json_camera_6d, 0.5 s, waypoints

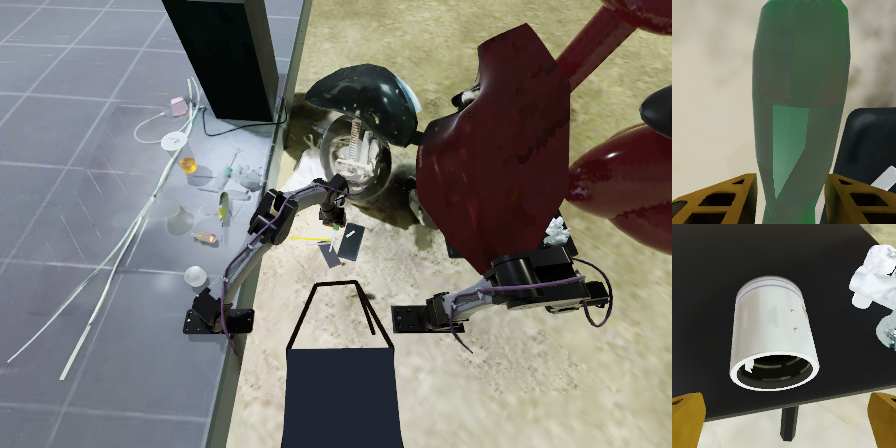R 590 100 861, 16 -58 80, 99 13 -10, 78. L 4 2 1144, 25 52 82, 95 5 -32, 30. Camera 896, 1 -46 -89
{"right": {"position": [0.590, 0.100, 0.861], "rotation": [0.050, -0.806, -0.590, 0.986, 0.134, -0.099], "gripper": 0.078}, "left": {"position": [0.004, 0.002, 1.144], "rotation": [0.208, -0.855, 0.475, 0.947, 0.053, -0.318], "gripper": 0.030}}

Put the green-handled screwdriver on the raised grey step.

{"right": {"position": [0.590, 0.100, 0.861], "rotation": [0.052, -0.805, -0.591, 0.987, 0.132, -0.094], "gripper": 0.078}, "left": {"position": [-0.030, -0.044, 1.055], "rotation": [0.209, -0.861, 0.464, 0.946, 0.058, -0.318], "gripper": 0.000}}
